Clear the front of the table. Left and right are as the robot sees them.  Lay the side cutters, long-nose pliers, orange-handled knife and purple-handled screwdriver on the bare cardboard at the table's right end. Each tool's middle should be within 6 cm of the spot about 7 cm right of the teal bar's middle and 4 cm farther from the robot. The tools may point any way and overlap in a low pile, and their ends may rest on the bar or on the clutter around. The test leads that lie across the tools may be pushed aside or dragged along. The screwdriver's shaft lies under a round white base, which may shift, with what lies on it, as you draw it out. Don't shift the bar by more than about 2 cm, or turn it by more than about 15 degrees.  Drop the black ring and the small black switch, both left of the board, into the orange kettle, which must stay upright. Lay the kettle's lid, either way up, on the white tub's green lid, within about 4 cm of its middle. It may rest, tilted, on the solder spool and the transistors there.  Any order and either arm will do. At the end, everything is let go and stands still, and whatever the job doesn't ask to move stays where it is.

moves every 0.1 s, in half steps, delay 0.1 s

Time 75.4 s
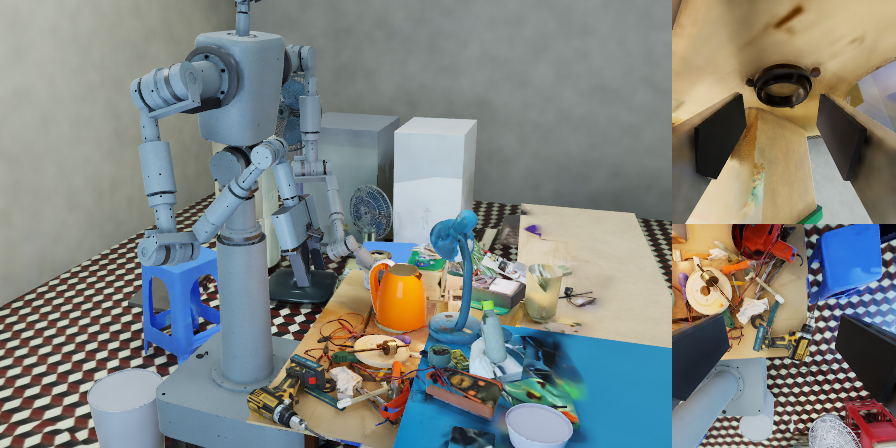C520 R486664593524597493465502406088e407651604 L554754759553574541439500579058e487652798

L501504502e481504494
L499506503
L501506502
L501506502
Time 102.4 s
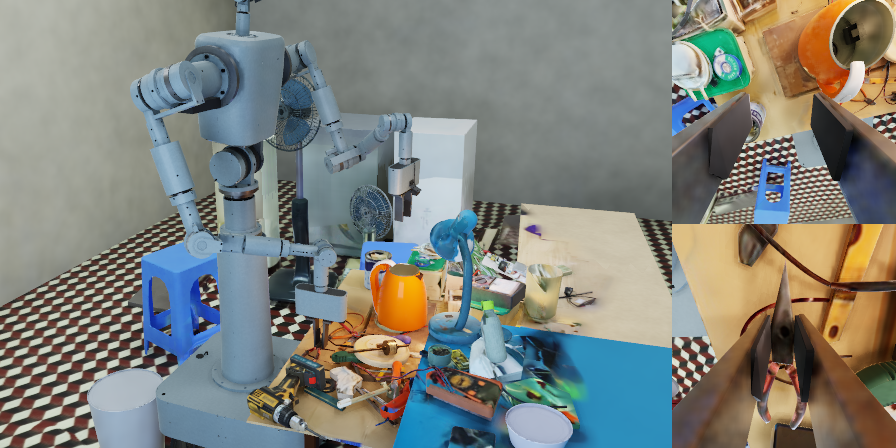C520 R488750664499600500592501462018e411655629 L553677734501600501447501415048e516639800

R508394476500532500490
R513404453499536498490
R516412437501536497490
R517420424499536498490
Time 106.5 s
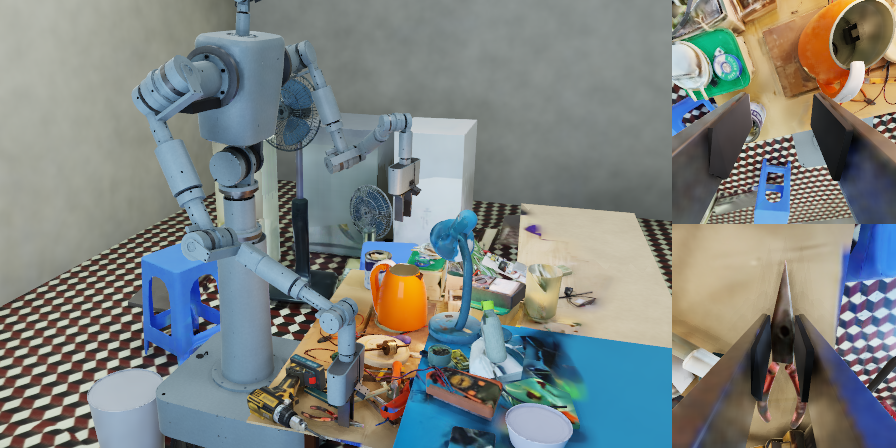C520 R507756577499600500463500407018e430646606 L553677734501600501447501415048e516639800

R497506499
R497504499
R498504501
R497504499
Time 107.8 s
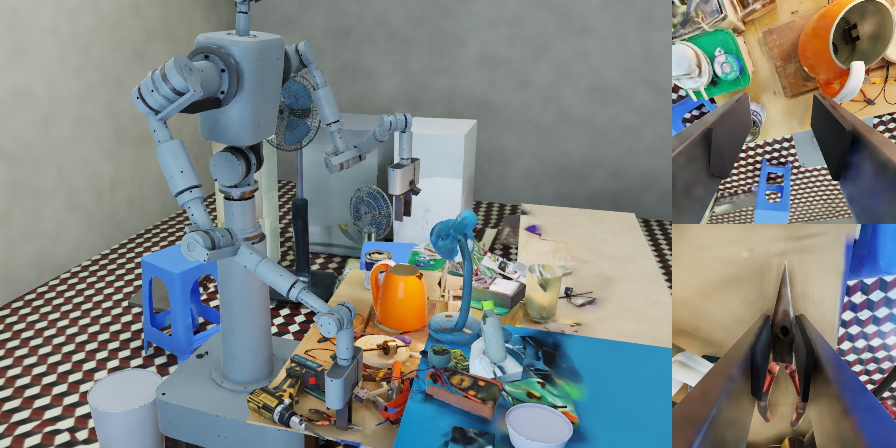C520 R505758576499600500463500407018e430646606 L553677734501600501447501415048e516639800

hold
hold
hold
hold
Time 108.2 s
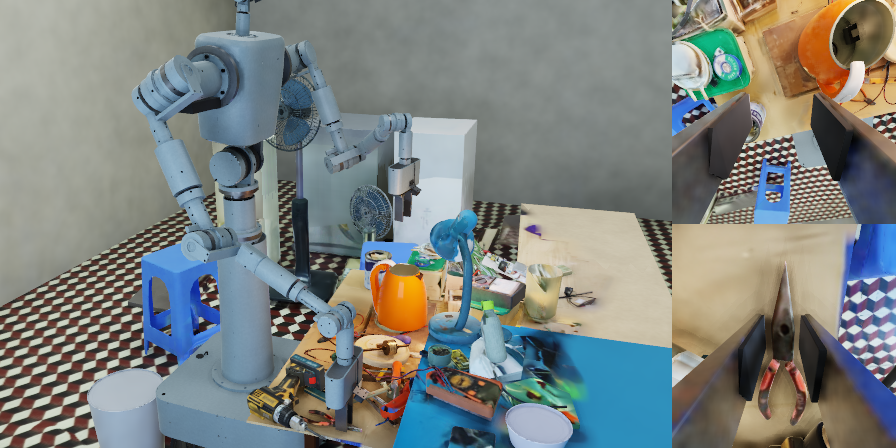C520 R505758576499600500463500407027e430646606 L553677734501600501447501415048e516639800

hold
R500476500
R500452500
R498440530500488500500
R492438562500478500500
R488444579500470500500
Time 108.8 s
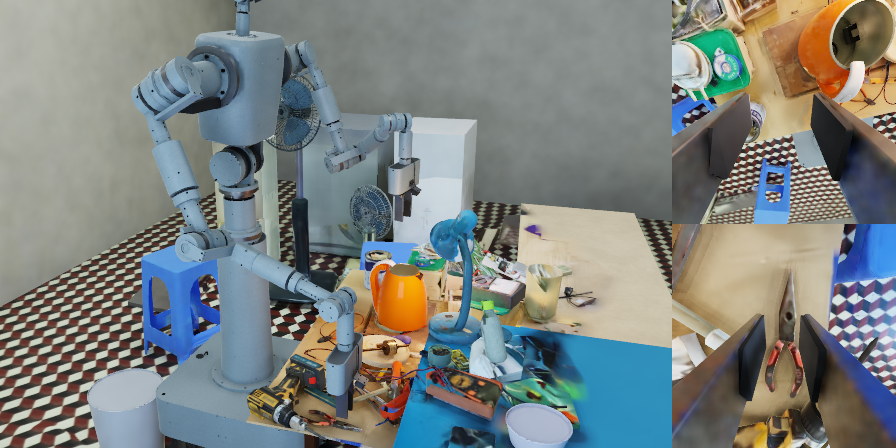C520 R505748579499600500467499405027e425648606 L553677734501600501447501415048e516639800

R489446582500466500500
R488446585499464498500
R488446585499464498500
R488446587500464500500
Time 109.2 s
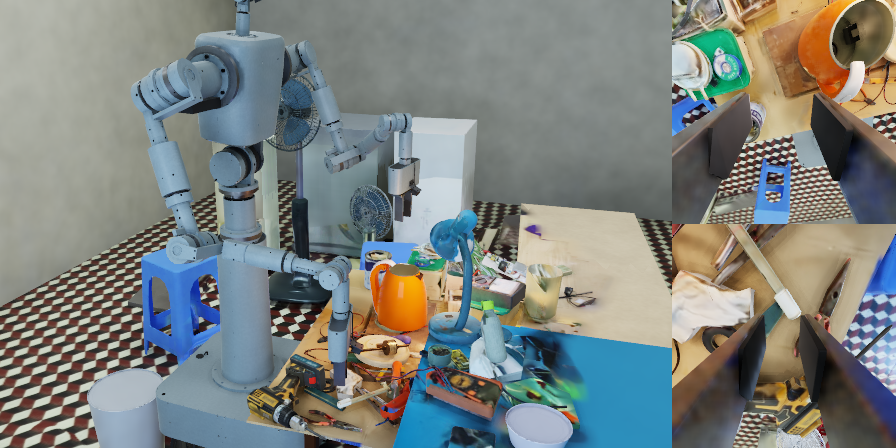C520 R502736596499600499492499400027e417652611 L553677734501600501447501415048e516639800

R490446586500464500500
R491450577500468500500
R491454571500472500500
R497474539500484500500
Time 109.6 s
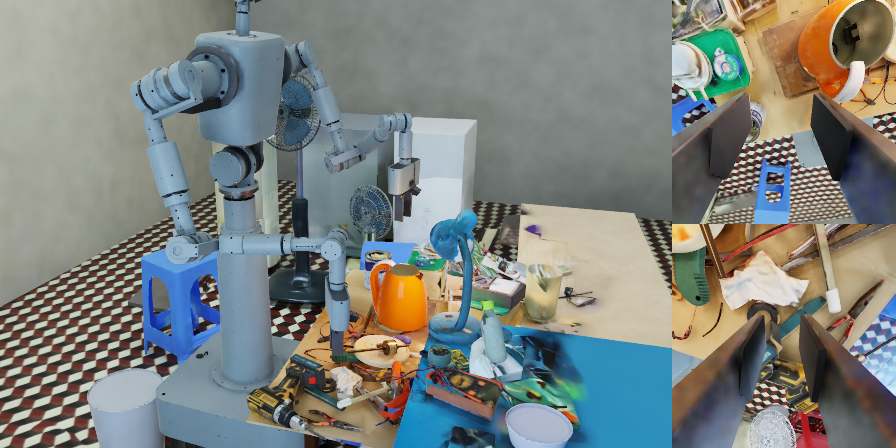C520 R500725613499600499517499401027e414653615 L553677734501600501447501415048e516639800

R500494511
hold
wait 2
R498526535e498504520
R494584625501494502500e499508568
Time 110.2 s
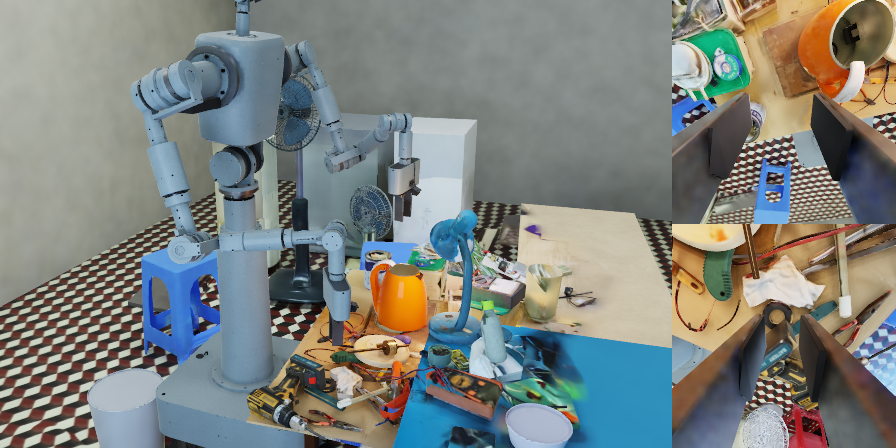C520 R500723618499600500522500402027e414653616 L553677734501600501447501415048e516639800

R475632729502488506500e499508623
R456636789501482504500e499500651
R450604777502478499500e495492640
R461556690503482497500e495490593
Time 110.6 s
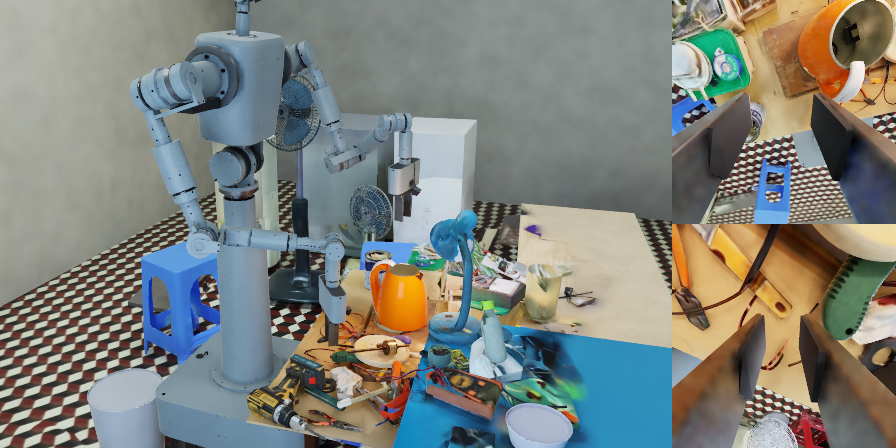C520 R495749664498600499531499405027e413654639 L553677734501600501447501415048e516639800

R482518581501492497500e497494539
R497502516
R498500501
hold
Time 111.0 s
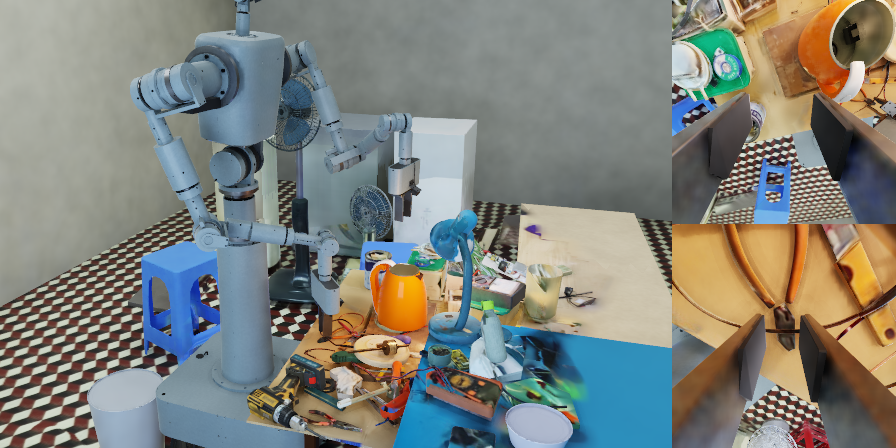C520 R491753682500600500537500407027e412653650 L553677734501600501447501415048e516639800

hold
R495504498
R491506493500498500500
R491506493500496500500
R489506493
R490504495500496500500
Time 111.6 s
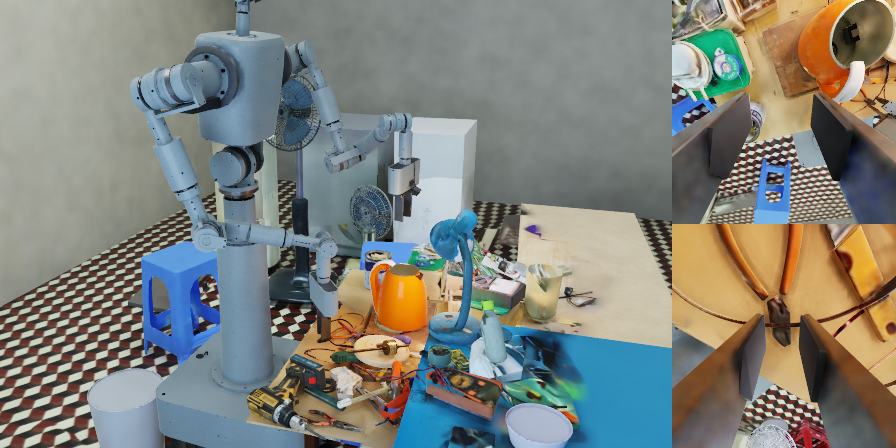C520 R490754680500600500537500407027e411654649 L553677734501600501447501415048e516639800

R492504494e498504484
R492504496e502504482
R492504496
R497504497
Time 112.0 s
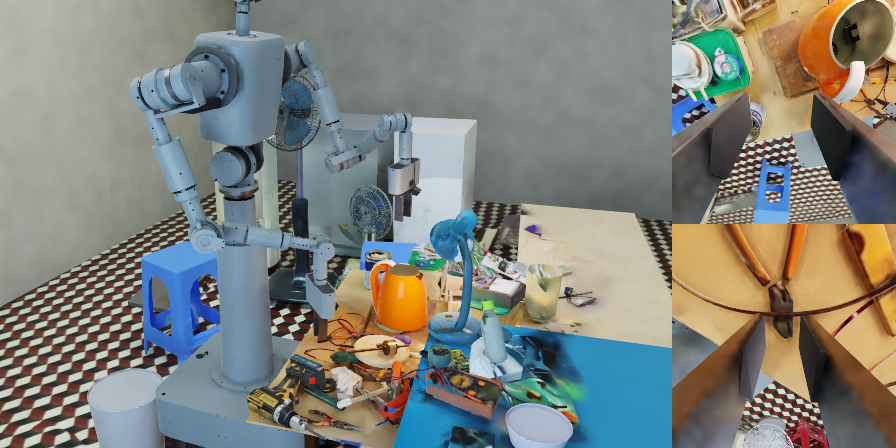C520 R487755680499600500539500408027e410654647 L553677734501600501447501415048e516639800

R497506499
R497506499
R497506499500498500500
R497506499
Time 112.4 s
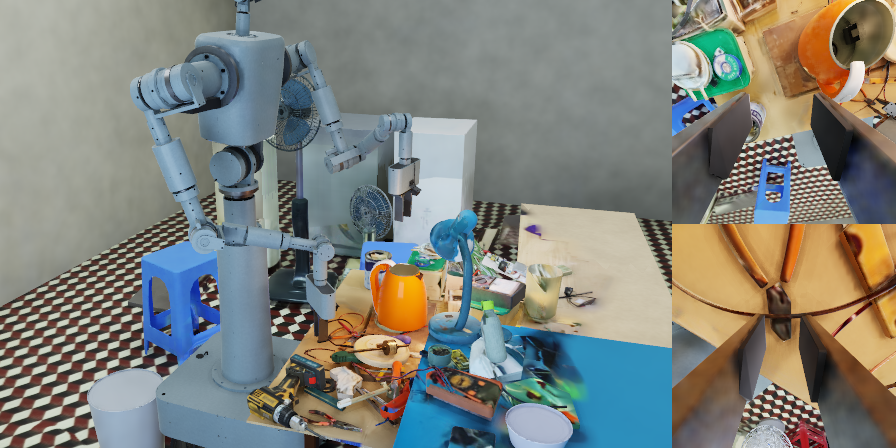C520 R488756679500600500539500408027e410654646 L553677734501600501447501415048e516639800

R498504501
R500504500
R499506498e507500489
R497506499e507502489
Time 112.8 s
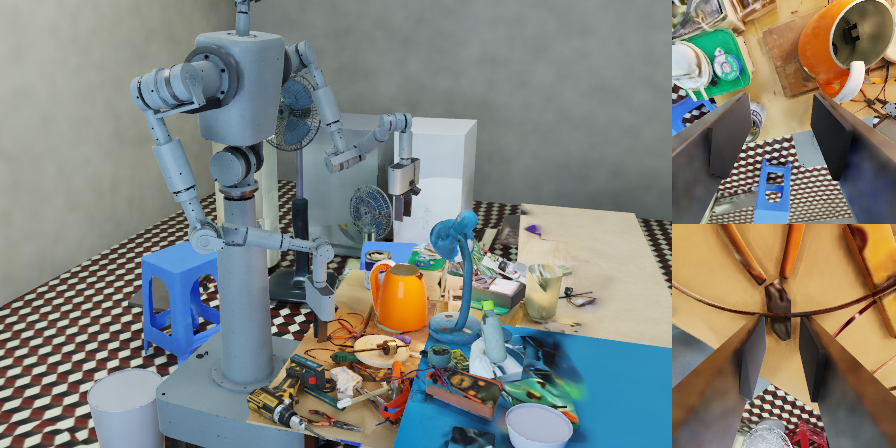C520 R487757679500600500540500408027e410654646 L553677734501600501447501415048e516639800

R499504498
R500504500
R498504501
R497504499
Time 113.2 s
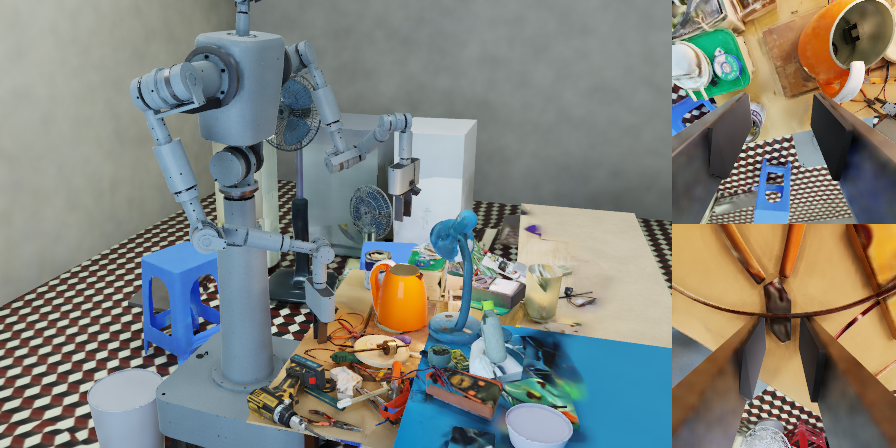C520 R487758679500600500540500408027e411654644 L553677734501600501447501415048e516639800

R497504499
hold
hold
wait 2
R500500500500500500473
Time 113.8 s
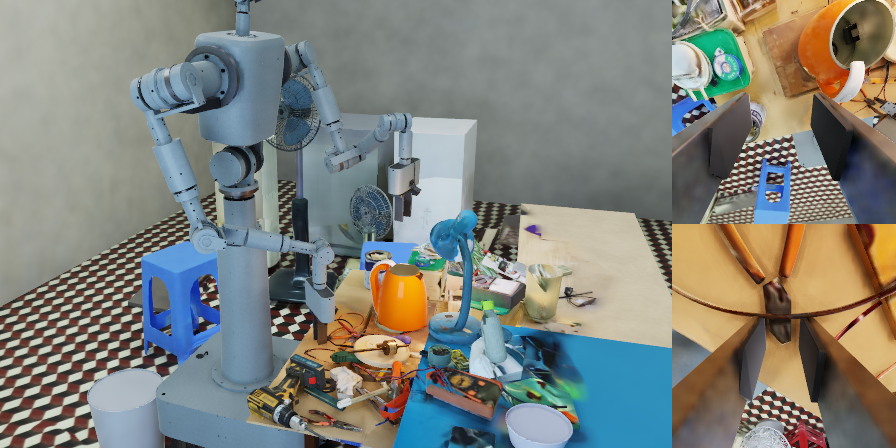C520 R487758679500600500540500408027e411654644 L553677734501600501447501415048e516639800

R500500500500500500473
R500500500500500500483
R501500502500500500483
R500500500500500500483
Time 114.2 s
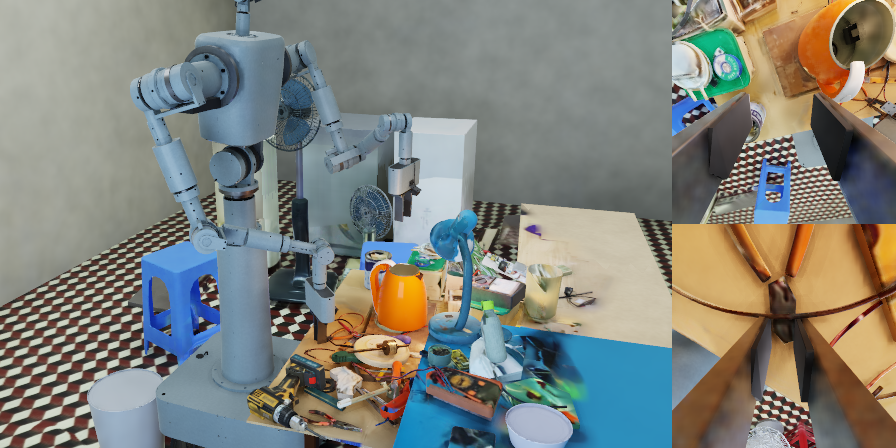C520 R487758679500600500540500408017e410655644 L553677734501600501447501415048e516639800

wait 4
R491500493
R481498488
R475498483
R473498484
R480498486
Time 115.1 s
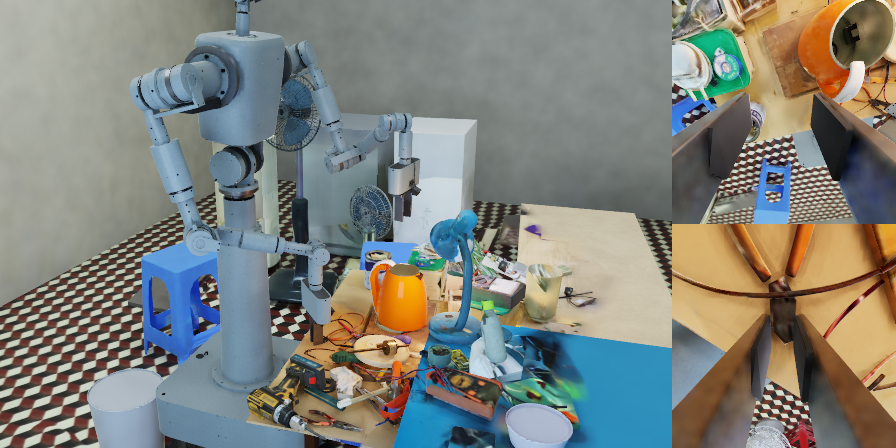C520 R484758676500600500540500408018e407655642 L553677734501600501447501415048e516639800

R480498486
R478500485
R475502483
R475500483
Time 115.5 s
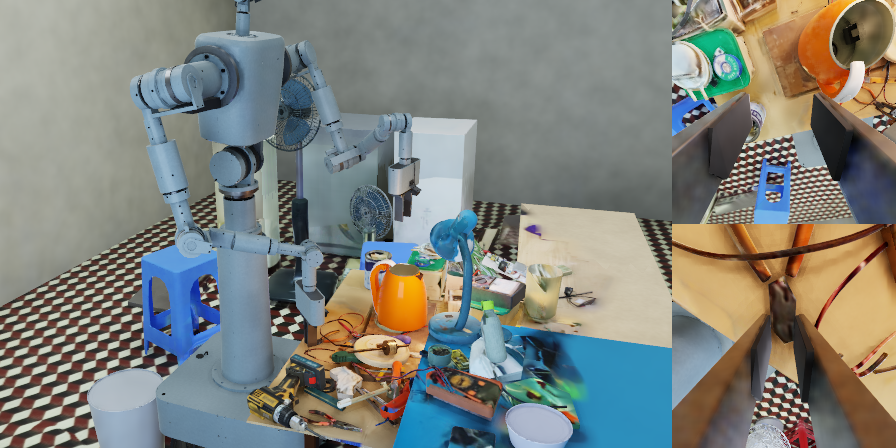C520 R479758673500600500540499408018e402656640 L553677734501600501447501415048e516639800

R475500483
R476500485
R473500484
R475500483
